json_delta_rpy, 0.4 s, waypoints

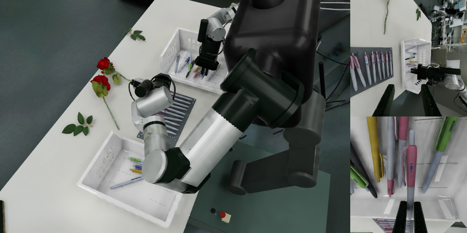R 208 -282 57, 2 23 -97, -100 7 -1, 10. L 307 8 234, 17 -80 -58, -2 -59 81, 44. Camera 38 609 1007, 19 -52 -84, -94 -35 0

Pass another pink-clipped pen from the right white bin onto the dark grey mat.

{"right": {"position": {"x": 28.9, "y": 86.3, "z": 30.1}, "rotation": {"roll": 10.1, "pitch": -9.8, "yaw": 22.6}, "grip": 0.00}, "left": {"position": {"x": -0.1, "y": 0.1, "z": -0.2}, "rotation": {"roll": -0.1, "pitch": -0.1, "yaw": 0.0}, "grip": 0.54}}
